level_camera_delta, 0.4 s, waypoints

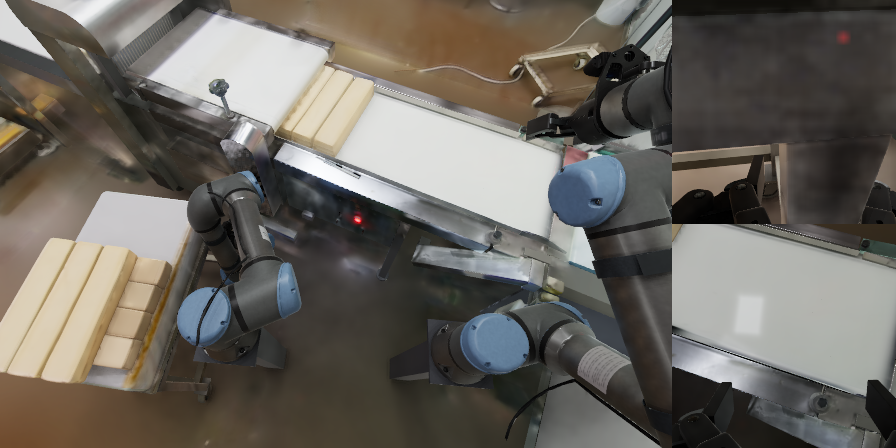R 440 493 451, 4 87 49, 100 1 -10, 88. L -523 1284 585, -90 37 22, 23 -1 97, 53. Camera 920, 2 89 46, 100 -2 0

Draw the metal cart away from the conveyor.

L481500492500498500499
